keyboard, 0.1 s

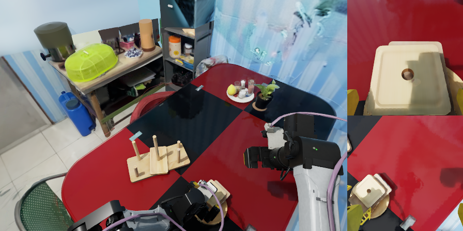R 287 552 315, -1 89 46, 100 2 -3, 94. L 113 779 282, 63 56 54, 65 -1 -76, 94. Camera 852, -2 72 69, 100 3 0

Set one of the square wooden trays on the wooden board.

L> f3 s1 j1
